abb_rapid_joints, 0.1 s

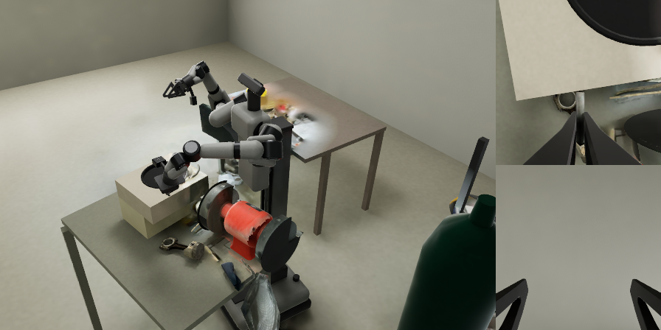R joints 29 64 117 -139 15 -53 -76, 334 -267 449, 93 7 -36, 7 93 35, 89. L joints 35 135 73 -108 69 32 -71, 523 179 266, 6 -41 -91, -99 -13 -1, 6. Torso joints 709. Base. Camera 910 1511 1316, -40 -72 -56, -87 49 0
T_ROB_R: MoveAbsJ [29.1,64.3,116.6,-139.4,15.1,-53.1,-75.7], vmax, fine, tool0;
T_ROB_R: g_MoveTo 89.5;
T_ROB_L: MoveAbsJ [34.6,134.6,73.5,-107.7,68.5,31.9,-71.1], vmax, fine, tool0;
T_ROB_L: g_MoveTo 6.4;
Set_torso [709.2];
Set_base [0.0,0.0,0.0];

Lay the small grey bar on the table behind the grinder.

T_ROB_R: g_MoveTo 89.2;
T_ROB_L: MoveAbsJ [34.9,133.0,71.1,-104.9,65.7,29.3,-73.0], vmax, fine, tool0;
T_ROB_L: g_MoveTo 0.0;
